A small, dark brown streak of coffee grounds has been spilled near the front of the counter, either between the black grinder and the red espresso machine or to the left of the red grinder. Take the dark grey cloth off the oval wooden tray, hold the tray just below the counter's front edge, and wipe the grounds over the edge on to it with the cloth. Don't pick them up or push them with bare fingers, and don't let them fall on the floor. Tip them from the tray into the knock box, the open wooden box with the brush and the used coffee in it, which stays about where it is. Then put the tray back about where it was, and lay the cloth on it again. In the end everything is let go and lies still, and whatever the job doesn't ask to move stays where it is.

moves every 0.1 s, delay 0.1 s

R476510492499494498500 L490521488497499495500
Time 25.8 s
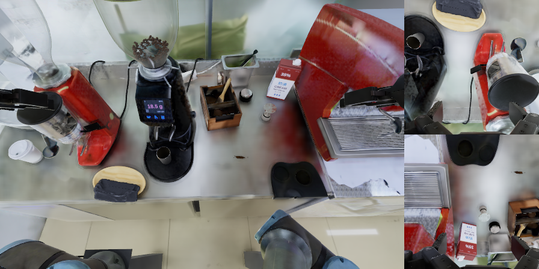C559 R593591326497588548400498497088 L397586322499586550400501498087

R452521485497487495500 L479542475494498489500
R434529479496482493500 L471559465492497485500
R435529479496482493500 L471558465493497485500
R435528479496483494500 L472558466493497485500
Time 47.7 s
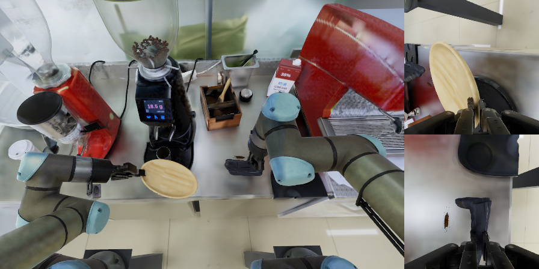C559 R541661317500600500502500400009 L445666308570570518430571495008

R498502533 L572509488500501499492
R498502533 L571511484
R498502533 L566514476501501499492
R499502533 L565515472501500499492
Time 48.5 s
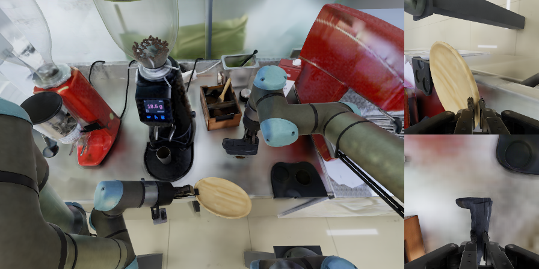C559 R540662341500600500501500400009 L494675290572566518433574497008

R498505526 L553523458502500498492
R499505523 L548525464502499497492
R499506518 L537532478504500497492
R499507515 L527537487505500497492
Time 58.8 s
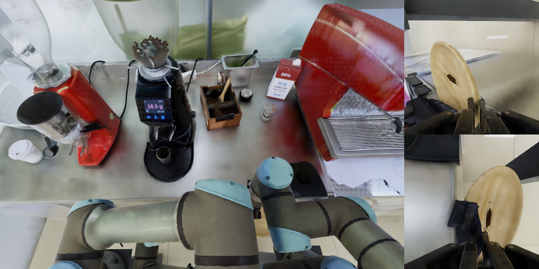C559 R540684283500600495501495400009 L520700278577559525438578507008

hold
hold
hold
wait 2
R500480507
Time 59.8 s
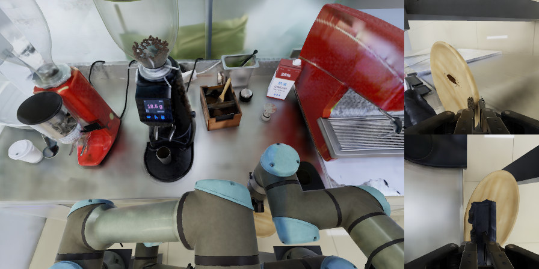C559 R540673286500600495501495400009 L520700278577559525438578507008

R531468523 L496496489
R549483526 L493485486497500501492
R557489527 L491475488495499502492
R563495527 L489462494494498502492
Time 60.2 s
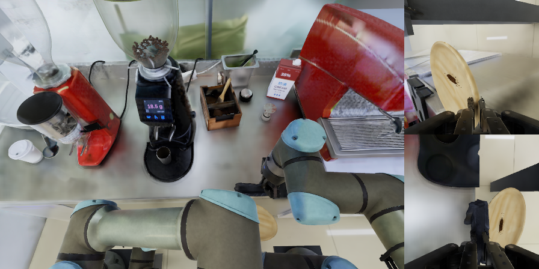C559 R549660294500600495501495400009 L519698275577559525438578506008

R563494527 L488459500494498502492
R564494527501500500491 L484457517494495500492
R564494528 L481458529494493499492
R546496519 L477461545495490498492
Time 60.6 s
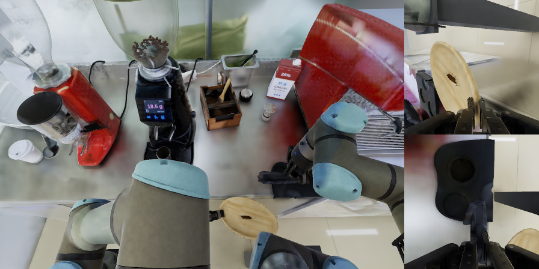C559 R571659303500600495501495400009 L514684275575563522436577498008

R527497512 L475462553496489498492
R509499504 L477465557497486498492
R504499502 L479467554497485498492
L485470548497481498492
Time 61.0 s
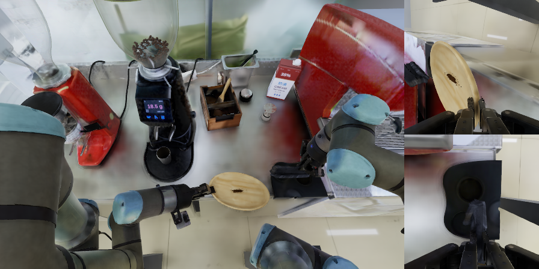C559 R584658309500600496501496400009 L505669295572562531439578483008

L487474543498479498492
L494479535499474499492
L497482530499472500492
L503485523499469500492
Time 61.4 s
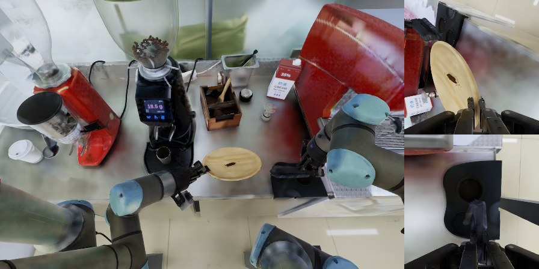C559 R584658309500600496501496400009 L501660311562562548448578465008

L505487521500468500492
L508491518500467501492
L508492519500467501492
L509494518499468501492
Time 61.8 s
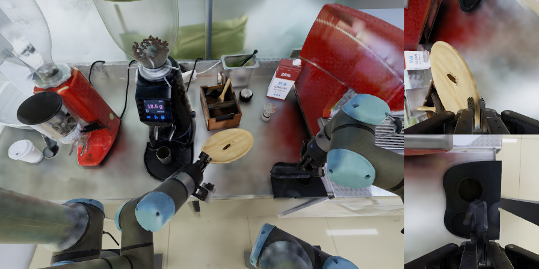C559 R584658309500600496501496400009 L502657317541563566463578449008

L510495519499468501492
L512498518499467502492
L513499519499467502492
L513500519499467502492
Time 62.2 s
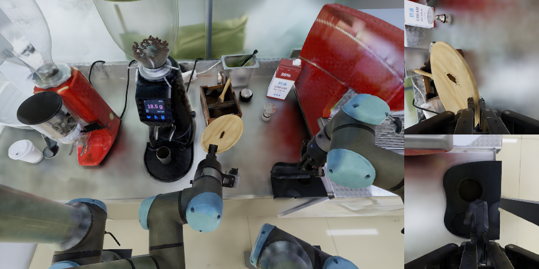C559 R584658309500600496501496400009 L506655325506565576488576436008

L513501519498467502492
L508501512499479501492
L504501505499491500492
hold
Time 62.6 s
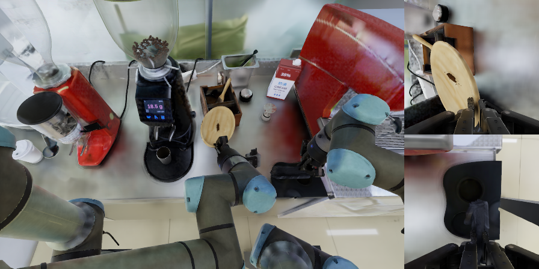C559 R584658309500600496501496400009 L510655331479566572509575434007

hold
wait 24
L501486503492500504492
L502473506484500507492
L503465509480500508492
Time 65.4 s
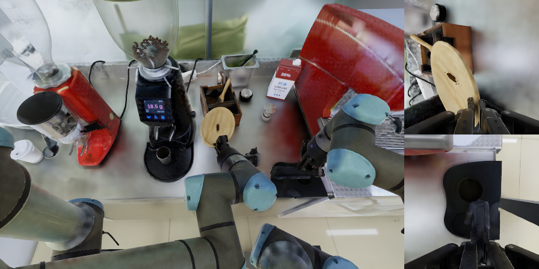C559 R584658309500600496501496400009 L510653331477569569507571430007

L503470508482500506492
L504476509486500505492
L504480509487500505492
L504482509488500505492
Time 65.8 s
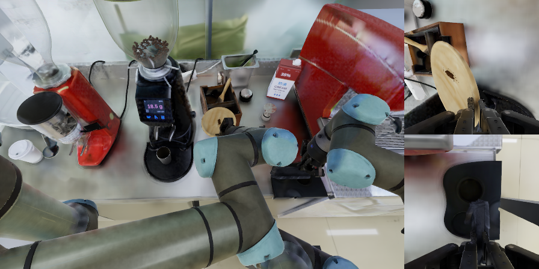C559 R584658309500600496501496400009 L511642334471580552502555417007

L503482509488500505492
L504481511487500506492
L505480513486500506492
L507477518483500507492
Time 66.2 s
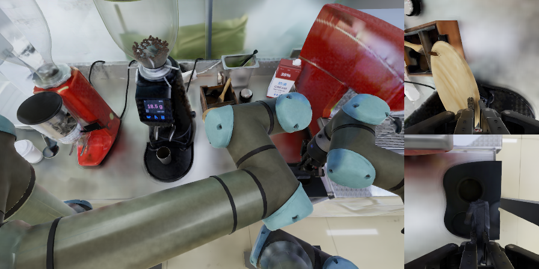C559 R584658309500600496501496400009 L513635338465585539498541409007

L508476520482500507492
L510475524480500508492
L511477525480500508492
L507486517487500505492
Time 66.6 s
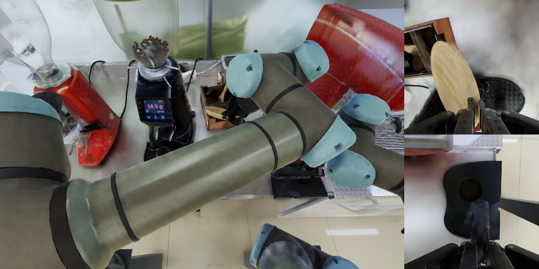C559 R584658309500600496501496400009 L515628344458588522496522403007

L502495507495500502492
hold
hold
hold
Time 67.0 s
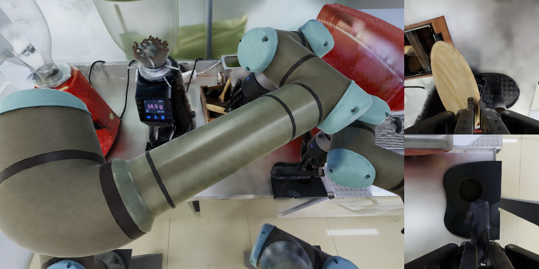C559 R584658309500600496501496400009 L517624348454588512495511401007

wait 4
L495509487506506495492
L491517473512513490492
L485524460518519486492
L486523459520520485492
L483526459519521484492
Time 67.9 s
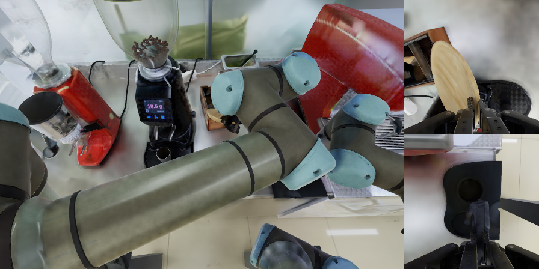C559 R584658309500600496501496400009 L514629341466590528484524404007

L482525460518523484492
L480524465515525485492
L479522468513527487492
L476521475509529489492
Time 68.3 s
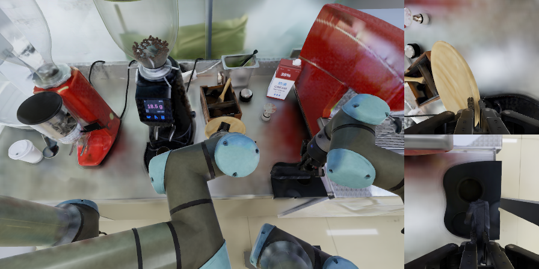C559 R584658309500600496501496400009 L507639325500583556464552422007

L475520479507531490492
L473519484504533492492
L472519486503533493492
L468518487502532495492
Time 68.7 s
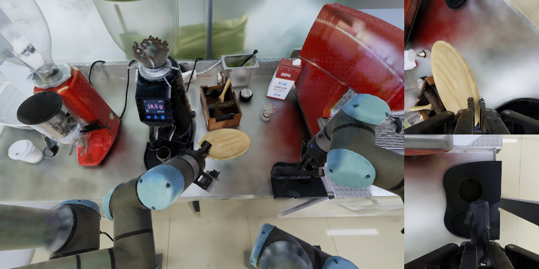C559 R584658309500600496501496400009 L498646317532576556445563445007

L466518487502531495492
L459516488502529495492
L454516489501526496492
L445516490501521497492
